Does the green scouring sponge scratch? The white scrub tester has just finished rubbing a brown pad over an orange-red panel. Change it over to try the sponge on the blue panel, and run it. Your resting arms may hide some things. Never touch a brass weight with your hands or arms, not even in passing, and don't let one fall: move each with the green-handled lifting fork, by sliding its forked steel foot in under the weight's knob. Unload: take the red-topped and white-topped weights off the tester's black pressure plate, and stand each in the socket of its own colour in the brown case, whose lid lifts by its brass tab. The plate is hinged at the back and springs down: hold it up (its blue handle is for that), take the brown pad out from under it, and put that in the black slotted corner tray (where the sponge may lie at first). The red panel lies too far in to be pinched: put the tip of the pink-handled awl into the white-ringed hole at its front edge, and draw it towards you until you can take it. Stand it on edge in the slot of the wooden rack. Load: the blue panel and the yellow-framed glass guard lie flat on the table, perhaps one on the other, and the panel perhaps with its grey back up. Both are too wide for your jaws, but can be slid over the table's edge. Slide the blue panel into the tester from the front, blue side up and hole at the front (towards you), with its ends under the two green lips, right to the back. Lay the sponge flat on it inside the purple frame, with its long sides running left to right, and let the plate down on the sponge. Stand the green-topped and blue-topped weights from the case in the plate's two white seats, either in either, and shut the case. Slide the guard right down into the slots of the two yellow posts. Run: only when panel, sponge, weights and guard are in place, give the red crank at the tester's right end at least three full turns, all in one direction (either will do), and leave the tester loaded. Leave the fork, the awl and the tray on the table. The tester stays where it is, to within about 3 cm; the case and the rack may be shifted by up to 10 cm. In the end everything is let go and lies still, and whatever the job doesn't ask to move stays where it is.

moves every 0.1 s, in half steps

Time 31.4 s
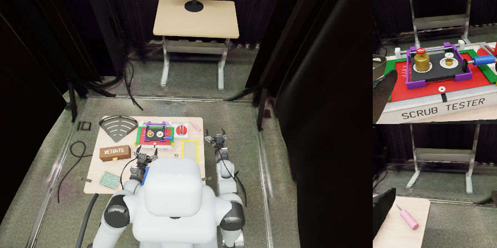C560 R550795410491522597600501509101e562794247 L446801381517528594598497483100e403771222

R483500497496484496500
R466500494489470491500
R468494495489466488460
R463488497492464489460e601474536
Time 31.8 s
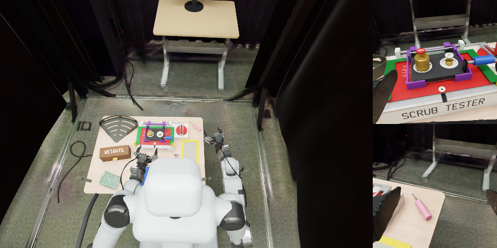C560 R543795408473530592596497529082e573791251 L446801381517528594598497483100e403771222

R465494495490464487460e604468544
R465500495489464486477
R460500497490464487489
R463502497490464487500
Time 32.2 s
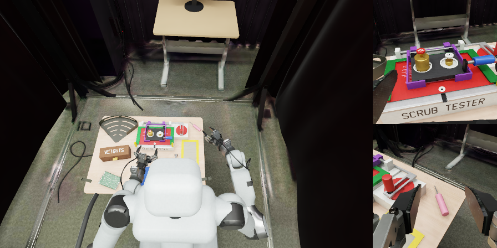C560 R536795407454540579584492553051e591785261 L446801381517528594598497483100e403771222

R463504497492464486500
R465504498492464483500e572450572
R463504497492466483500e567446575
R463506497492466483500
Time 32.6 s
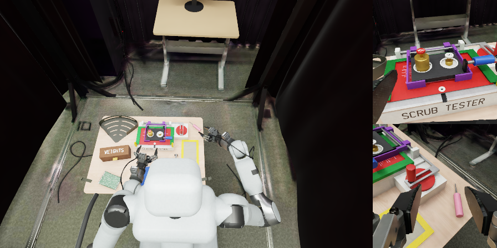C560 R528795405440550563567487573051e604776274 L446801381517528594598497483100e403771222

R461508494492464483500
R466508497495466480500
R465508495495466480500
R461510494495466480500
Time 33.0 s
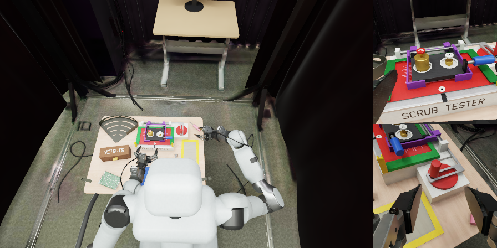C560 R520797403434561544544484588051e608769290 L446801381517528594598497483100e403771222

R461510494496468479500e506460581
R461510491496468479500e500460581
R461512485496466476500
R458512485496468476500
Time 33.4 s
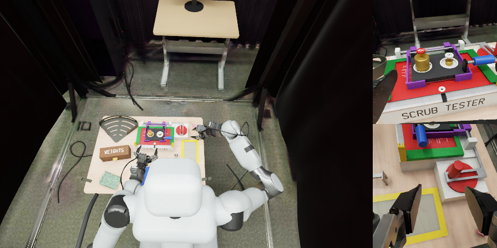C560 R512800400437573527520482596051e607762305 L446801381517528594598497483100e403771222

R451514481495468477500
R454516478495468477500
R454518475495470474500
R452520471495470474500
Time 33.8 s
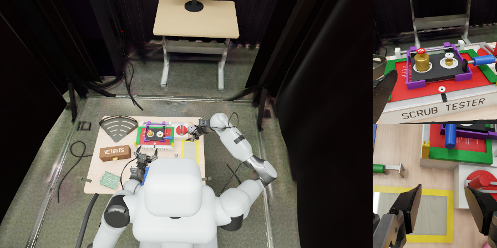C560 R503803395446583510495485599051e601757319 L446801381517528594598497483100e403771222

R454520470499468476500e473454567
R461520471506468477500e482450556
R471520473512468480500
R471520470513466482500
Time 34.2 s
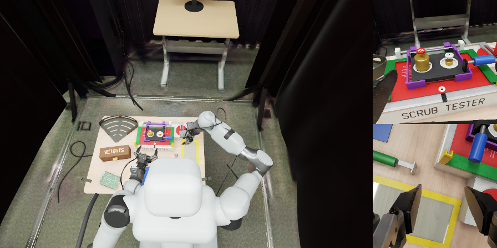C560 R496808389458591504471483594051e596749330 L446801381517528594598497483100e403771222

R472520466513464482500
R471518467514464483500e484460535
R474522464513466485500e487456535
R478522466514466483500
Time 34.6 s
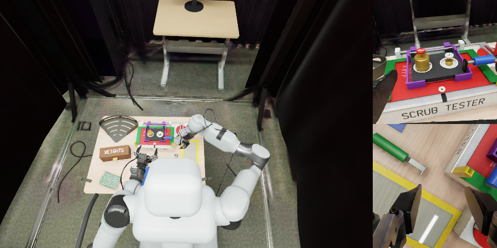C560 R491812383468595504447479582051e593744336 L446801381517528594598497483100e403771222

R481520469512470483500 L475510488499496501460
R482516470507474487500 L449522477496492501460
R486516474509476489500e484462527 L434532469496490501460
R492510483504484493500e491458522 L455522479496494501460
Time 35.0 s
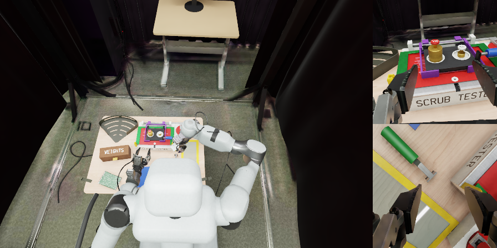C560 R488815378475597504433479571051e589740340 L438804377513529595599497488054e402767218

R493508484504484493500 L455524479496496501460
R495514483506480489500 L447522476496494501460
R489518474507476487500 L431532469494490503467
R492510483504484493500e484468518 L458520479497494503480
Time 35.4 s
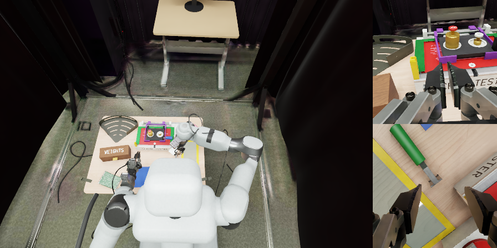C560 R487818374481598505423482561051e585736344 L428808372508532594600497492003e402762214

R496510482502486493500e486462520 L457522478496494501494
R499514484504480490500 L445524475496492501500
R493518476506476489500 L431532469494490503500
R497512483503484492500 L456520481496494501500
